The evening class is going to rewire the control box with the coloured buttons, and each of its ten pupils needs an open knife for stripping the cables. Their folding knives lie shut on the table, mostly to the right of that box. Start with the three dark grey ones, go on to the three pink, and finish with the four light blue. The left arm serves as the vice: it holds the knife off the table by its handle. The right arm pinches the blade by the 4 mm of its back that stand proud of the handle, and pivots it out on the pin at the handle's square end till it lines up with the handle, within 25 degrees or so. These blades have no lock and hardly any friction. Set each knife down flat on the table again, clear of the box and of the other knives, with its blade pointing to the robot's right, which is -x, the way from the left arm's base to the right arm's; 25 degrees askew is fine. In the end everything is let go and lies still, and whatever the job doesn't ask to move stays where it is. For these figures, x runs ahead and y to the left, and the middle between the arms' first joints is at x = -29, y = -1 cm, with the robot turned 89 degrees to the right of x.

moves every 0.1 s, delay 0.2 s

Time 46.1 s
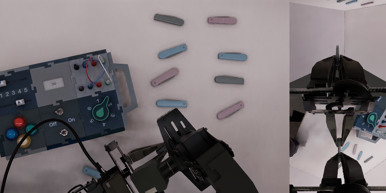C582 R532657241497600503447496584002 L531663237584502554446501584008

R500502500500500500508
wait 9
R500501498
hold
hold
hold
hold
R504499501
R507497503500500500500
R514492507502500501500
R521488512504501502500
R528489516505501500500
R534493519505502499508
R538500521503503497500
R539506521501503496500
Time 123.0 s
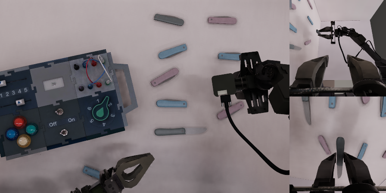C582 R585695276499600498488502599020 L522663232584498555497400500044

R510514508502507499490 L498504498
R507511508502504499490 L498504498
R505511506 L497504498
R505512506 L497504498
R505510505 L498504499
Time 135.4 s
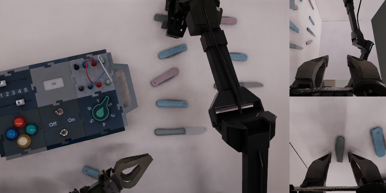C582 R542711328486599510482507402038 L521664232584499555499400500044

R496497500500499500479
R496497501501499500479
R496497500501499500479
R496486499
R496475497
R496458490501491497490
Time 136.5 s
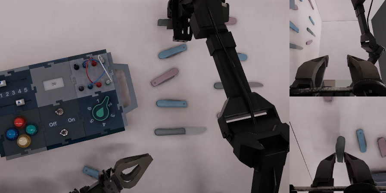C582 R542698320490599507500507400022 L521664232584499555499400500044

R492454455504479494490
R493463460504482495490
R494469462503483495490
R495476476503488497490
R495478475503488497490
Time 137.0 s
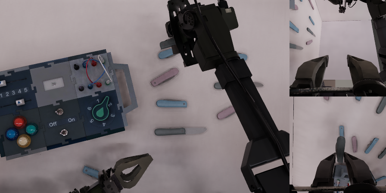C582 R541681301496600508531509406022 L521664232584499555499400500044

R496479469502486497490
R494476463502484496490
R494481474502489497490
R495483474502489497490
R496485467501486496490
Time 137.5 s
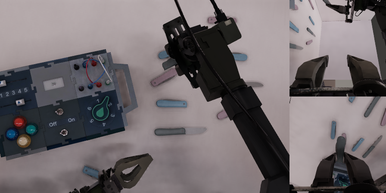C582 R541674288499600508548508413022 L521664232584499555499400500044

R495481461502483496490
R495485473502488497490
R495488472502488497490
R497489467501487496490
R495487460501484495490
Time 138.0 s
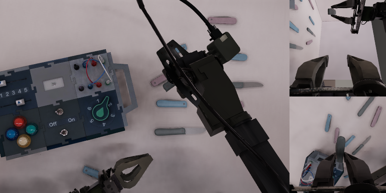C582 R540669276502600509563506422022 L521664232584499555499400500044

R495491472500488497490
R496492471500488497490
R498493466500486496490
R497493460500484495490
R496495473500488497490
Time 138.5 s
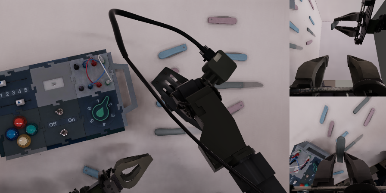C582 R540666262505599509575503434022 L521664232584499555499400500044

R497496477499488497490
R499498477499488496490
R498498475499487496490
R498499478499488496490
R499500486499492497490
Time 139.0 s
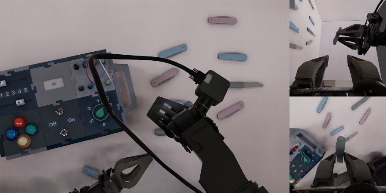C582 R539663251508599509586498449022 L521664232584499555499400500044

R500500489500492497490
R500500490500492497490
R499500489499491497490
R499501489499491497490
R500501489499492497490
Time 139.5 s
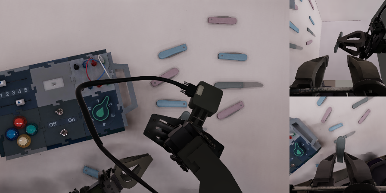C582 R539663245510599510591495459022 L521664232584499555499400500044

R499501490499492498490
R500501492499493498490
R500501495497472497490
R500502496494451495490
R500501498493439494490
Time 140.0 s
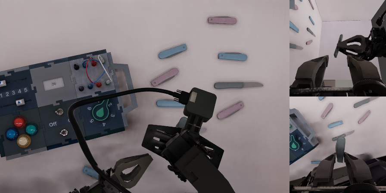C582 R539663242511599509596492472022 L521664232584499555499400500044

R499501498492437494490
R500501499492437494490
R499501498492438494490
R499501499492438494490
R499501499492437495490
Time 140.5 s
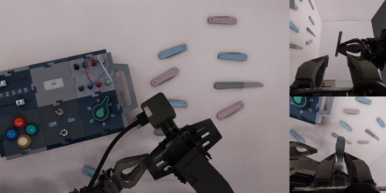C582 R537663243511599509578486561022 L521664232584499555499400500044

R499502498491438495490
R499501499492438495490
R498501499491438495490
R499501499491438495490
R499501499495461497490
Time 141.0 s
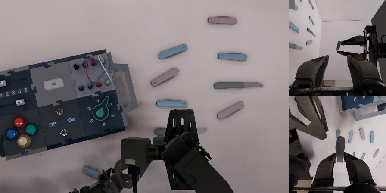C582 R536663242512599508488494599022 L521664232584499555499400500044

R498501499498484499490
R499501499499496499490
R499502498
R498502499
hold
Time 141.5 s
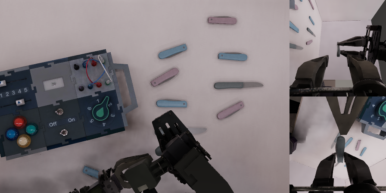C582 R535663241512599508448500585022 L521664232584499555499400500044

R499501499
R499502499
R498501499
R498501499
R498501499
R498502499
R498501499
R498501499
R498502499
R499502499
R499502499
R498502499
R498502499
hold
R498501499
R498501499
R498502499
R498501499
R498501499
R498502500500498500490 L504499503
R497501501 L507497505
R497501501 L515497509
R498502500 L522495513
R498502500 L522495513
R498502500 L519497511
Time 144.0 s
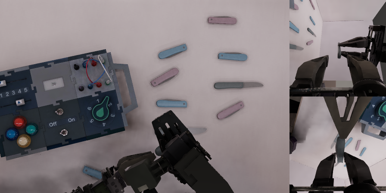C582 R535663241512599508447500585022 L524664234584500555500400501044

R498502500 L514498507500500499487
R498501500 L510498505500500499487
R498501500 L506498503500500499462
R498501499 L505498502500500499468
R498502500 L504497501500500499482
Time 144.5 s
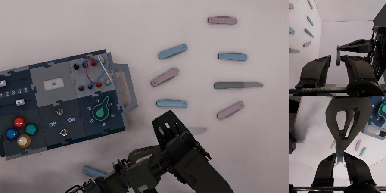C582 R535663241512599508447500585022 L529664237583500555499400501025

R498501499 L503499500500500500492
R497501499 L503499500500500500493
R498501500 L503498500500501499493
R498501500500499501519 L503499501
R498502499500499500519 L503499500
R497501499500499501516 L503499499
R498501499 L503497501
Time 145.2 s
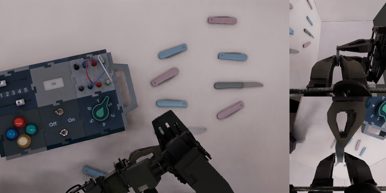C582 R535663242512599508447499585031 L529664238584500555499400500009

L503497501
R499501498 L503497501
R499502499 L503497500
R498495498500499503500 L503497501481500488493
R498488498500499506500 L503497501461500477493
R497482499500500508500 L502497502454499472493
R497481499500500508500 L502497501459499475493
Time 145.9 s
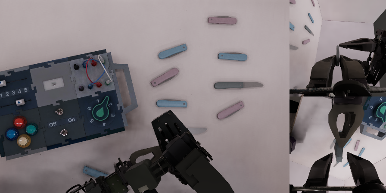C582 R534662241509599509446498584040 L530664237584500555490402516009

R496481501500500507500 L503497501467500479493
R495484501500500508500 L504497499466501479493
R496487501500500507500 L504496499466501479493
R496489501500500507500 L504496500468500480493
R496493501500499505500 L504496500481500488493
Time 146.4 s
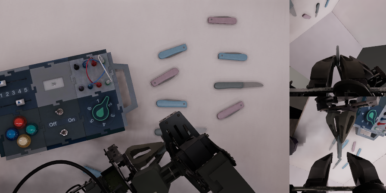C582 R534655241499600508447493584040 L529664237583502555457440567009

R497499502499499502468 L504495499474501483493
R498504501498500500468 L504495499461501476493
R498504502498500499480 L504495499471501481493
R498506501 L504495499488500492493
R498506502 L504495499
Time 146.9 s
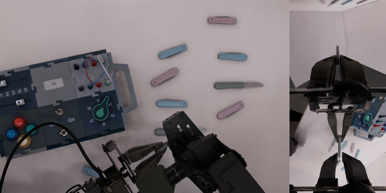C582 R533653240494600507447491584009 L530664237584503555446494584009

R499506502 L504495499
R498504501 L504494498
R500504500 L505494498
R499505499 L504494498
R500504500 L504494498
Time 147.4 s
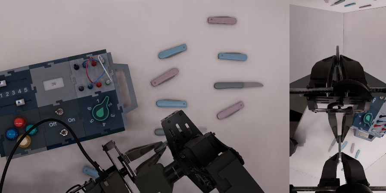C582 R533654241494600507447491584006 L529665238583504555445502583009

R500504499 L505493498502502498493
R500504500 L505493498502502498493
R500504500 L504494499
R499504500 L504494499
R500504500 L503495500
R500504499 L503495500
R500504500 L504495500
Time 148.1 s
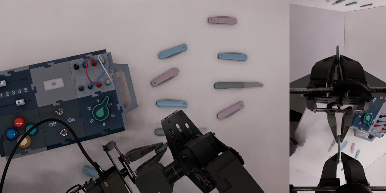C582 R533654241494600507447491584006 L530664237584503554446501584009

R499504500 L503495500
R499504500 L503495500
R499504500 L503495500
R499504500 L503495500
R500504500 L503495500
R499504500 L503495500
R500504500 L503495501
R499504500 L503495500
R499504500 L503495501
R500504500 L503496500
R499504499 L503495501
R499504500 L503495500
R500504500 L503496500
R498507499497500499500 L503495500
R496510499496500498500 L503495500
R496514499496500497500 L503495500
R497514499496500497500 L503495500
R497511499496499498500 L503495500
R497510499496499498500 L503495500
R496510499497499499500 L503496500
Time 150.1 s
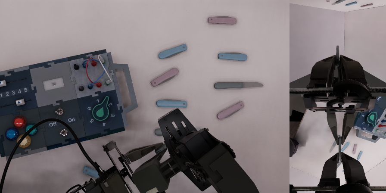C582 R533657241497600503447496585006 L530664237584503554446501584009

R497509500497500499500 L503495500
R497509500497499499500 L503495500
R497511499497499498500 L503495500
R497509499497499499495 L503495500
R497506499498499499495 L503494500
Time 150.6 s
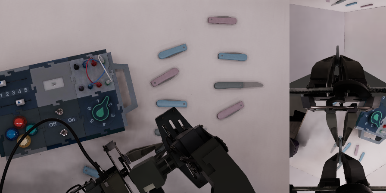C582 R533660241499600500447500585006 L530665237584503554446501584009

R499506498 L503493501
R498506498 L503491501
R499505498 L503492501
R499505499 L503491501
R499505498 L504491500
R498505498 L504491500
R498504499 L503492501
R499505498 L503491501
R498504499 L503491501
R498505499 L503491501
R499505499 L504491500
R498498499500500501508 L504491500
R499492499502500502500 L503492500
R501488501503500502500 L503492501
R502487501504499503500 L503495500
R505486503504499503500 L503497500
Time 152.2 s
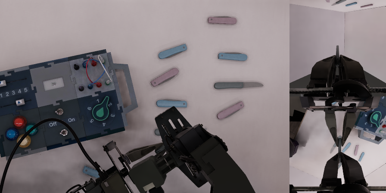C582 R533660241499600501447499585002 L530664237584503554446501584008

R507486505504500503500
R508490505504500502500 L501502500
R508491506503500501500 L500503500
R506495504502500500508 L500502500
R504498503 L500502500
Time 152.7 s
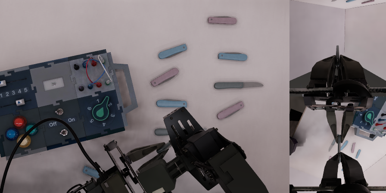C582 R535654242495600506447492584002 L530662237584500554446501584008

R502499502 L500503499
R501500501
R501500501
hold
hold
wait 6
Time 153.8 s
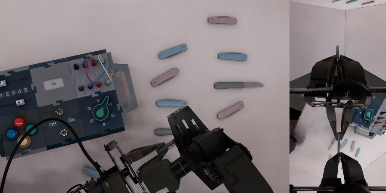C582 R536653243495600507447491584002 L530663237584501554446501584008

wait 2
R500500501500500500516
R500500501500500500516
R499501501500500501510
hold
R499502499
R499501498
R499501498
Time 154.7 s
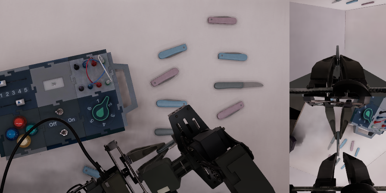C582 R536653243495600508447490584017 L530663237584502554446501584008

R496503497498500500500
R494506495
R493508495497500499500
R493507494497500499500
R492507494497499499500
R491507494
R491507494498500499500
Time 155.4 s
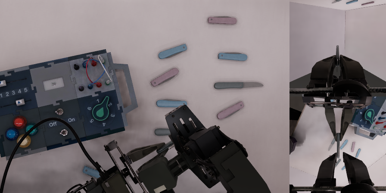C582 R535655243496600506447493584017 L530663237584502554446501584008

R494505495498500499495
R496503495498500499495
R497502497499500500495
R497501497499500500495
R497501498500500500495
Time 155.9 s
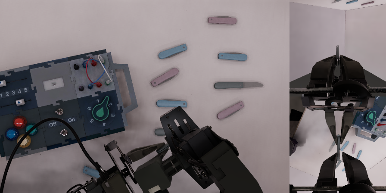C582 R534657242497600504447495584012 L530663237584502554446501584008

R497501497
R497501497
R497501497
R498501497
R497501497
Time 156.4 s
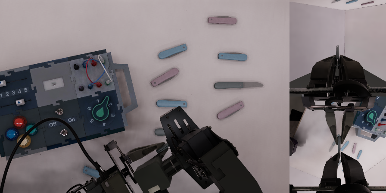C582 R534657242497600504447495585004 L530663237584501554446501584008

R497501497499499500496
R497501497
R498501498
R498501498
R498501498
R497501498500499501508
R497501498
R497501498
R498501498
R498501498
R497501497
R497501497
R498501498
R498501497
R498501497
R498501498
R498501498
R498501498
R498501498
R497501497
R498501497
R498500498
R499501497
R498501497
R497500497
R498500498
R499501497
R499501497
R498501498
R499501497
R501497499
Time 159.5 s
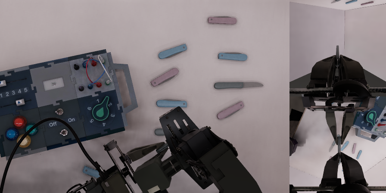C582 R533657242497600504447495584002 L530663238584501554446501584008

R504494501501500501500
R511490505503500502500
R518487510505500502500
R525488514505501501500 L500502500
R530493517505502500508 L499504499
R534499519503502498500 L499503499
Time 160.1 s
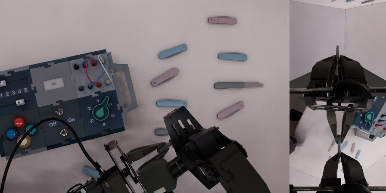C582 R535654242494600505445492583003 L531662238584500554446501584008

R536505519501503497500
R533512517499502496508 L500500498
R530517515497502496500 L500498499
R523523511495501496500 L500498499
R517526507493501496500 L500498499
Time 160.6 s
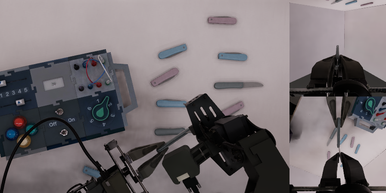C582 R545655249494600508446490583004 L530664238584502554446501584008

R510527503492500496500 L500497499
R506528501492500497500 L499498500
R501525498493500497500
R498521497494500498500
R498516496495500498500
